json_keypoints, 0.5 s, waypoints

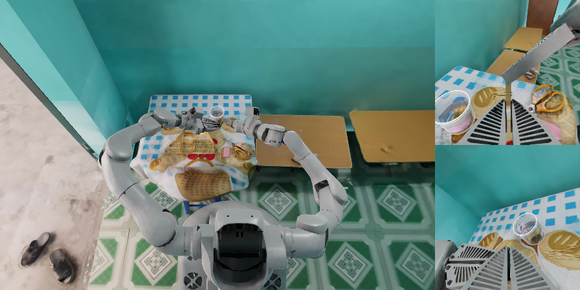R 642 40 404, 59 61 -52, 29 -77 -57, 1. L 632 78 366, 29 -77 -58, -94 -35 -1, 8. Camera -154 41 1502, 51 3 -86, 2 -100 -2
{"right": {"points": [570.3, -33.5, 466.4, 638.6, 47.8, 409.6, 644.5, 32.0, 397.8]}, "left": {"points": [597.6, 169.9, 434.7, 619.0, 73.2, 365.5, 645.0, 82.8, 365.6]}}

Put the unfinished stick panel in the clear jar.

{"right": {"points": [569.1, -33.1, 466.2, 637.4, 48.0, 409.2, 643.2, 32.7, 397.7]}, "left": {"points": [597.2, 169.9, 434.5, 611.9, 70.8, 365.2, 651.3, 85.3, 365.5]}}
